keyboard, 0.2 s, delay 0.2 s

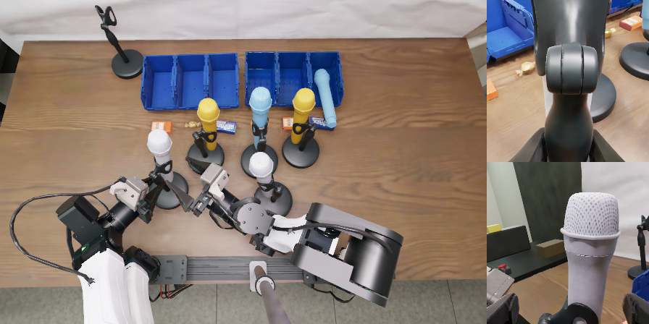R -141 561 152, -80 -20 57, 54 18 82, 65. L -226 667 155, 55 32 77, 81 1 -58, 25. Camera 791, -1 95 30, 100 1 0

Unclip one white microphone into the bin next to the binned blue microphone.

R> a5 f1 w3 L> f3 l1 x25
